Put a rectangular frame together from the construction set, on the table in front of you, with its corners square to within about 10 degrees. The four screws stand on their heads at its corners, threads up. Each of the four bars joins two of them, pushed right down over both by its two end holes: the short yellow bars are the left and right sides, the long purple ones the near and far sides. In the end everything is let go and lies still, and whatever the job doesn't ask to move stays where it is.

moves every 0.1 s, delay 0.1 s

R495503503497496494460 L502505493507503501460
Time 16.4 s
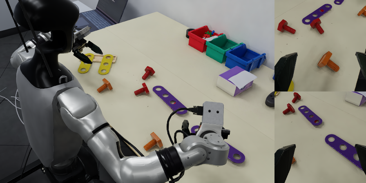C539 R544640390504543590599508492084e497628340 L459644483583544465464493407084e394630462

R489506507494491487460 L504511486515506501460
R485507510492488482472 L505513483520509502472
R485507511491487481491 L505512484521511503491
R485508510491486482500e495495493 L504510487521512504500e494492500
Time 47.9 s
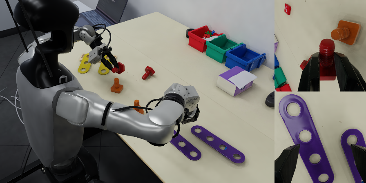C539 R535665412500595532594489533072e511611360 L476656481562571468427568508020e413623472

R496494486502480509500 L486494509479485498490
R495495485503481509500 L486495509479485498490
R496496486504483508500 L485495510479485498490
R499496490504488505500 L486495510479485498490
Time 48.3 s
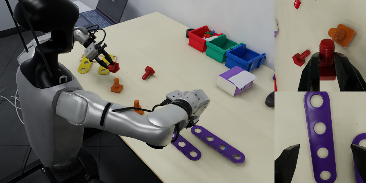C539 R532664407480593530584500555072e511611358 L472655484569562463429567480020e410623471

R502495494504493502500 L485495511480484498490
R503495498502498500500 L485496511480484498490
R504496500 L486495511480484498490
R505496500 L487495511480485497490
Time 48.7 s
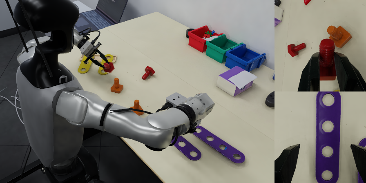C539 R531664404473591530578502563072e511612358 L467655486576553462435560453020e407625470

R505496500 L486496511480485498490
R505496501 L486496512480484497490
R505496501 L486497511480484498490
R505496501 L486497512480484498490
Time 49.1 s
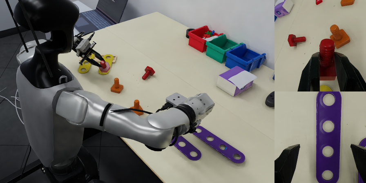C539 R531664404473591530578502563072e511612358 L463655489583542464446546430020e404626468

R505496501 L486497511480485498490
R505496501 L486498511480485498490
R505496501 L486499511480485498490
R504497501 L487500511482486499490
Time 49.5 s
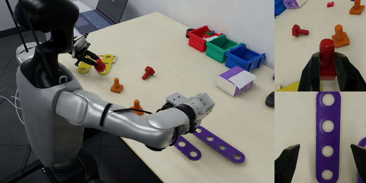C539 R531664404473591531578502563072e511612358 L459655492590533470460528413020e400627466

R503498501 L488501510484487499490
R502498500 L489501508487489499490
R502498500e501494502 L490501508489490499490
R502498501e501494502 L491502507490492499490
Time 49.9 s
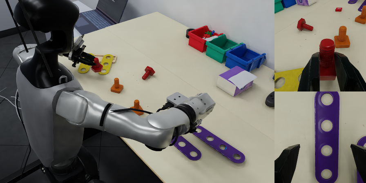C539 R532664404474591531578502562072e511612358 L456656494593527477473512404020e398627465

L491503507490492500490
R500502499 L491503506492493500490
L492503504494495501490
L494501504496496500490
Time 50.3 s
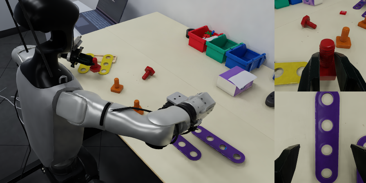C539 R531663404474592530578502562072e511610358 L454657496595524481480502402020e397628464

L495501503497497500490
L495501503498497500490
L495501502
L495501502
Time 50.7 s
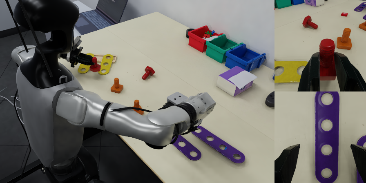C539 R532663404474592531578502562072e511610358 L454657496596523483482500402020e397628464

L496501501
L496500501
L496501501
L496501502
L496501502
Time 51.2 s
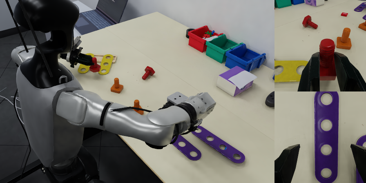C539 R532663404474591531578501562072e511610358 L453657496596523483482500402020e397628464

L496500502
L497500502
L497500501
L496500501
L497500501
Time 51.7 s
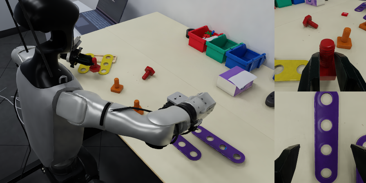C539 R532663404474591531578501562072e511610358 L453657496596523483483500402020e397628464

L496500502
L496500502
L496500502
L496500502
L496500502
L497500502
L497500501
L497500501
L497500501
L497500502
L497500502
L497500502
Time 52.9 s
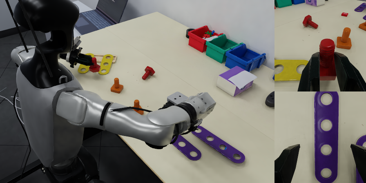C539 R532663404474591531578501562072e511610358 L453657497596523484483499401020e396628464

hold
hold
R500514501
R500528502
R500533502
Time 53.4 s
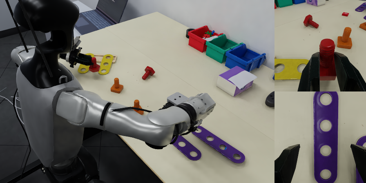C539 R532665405474591532579501562072e511611359 L453657497596523484484499401020e396628464

R501529501
R501521500
R500517499
R500510497499500500460
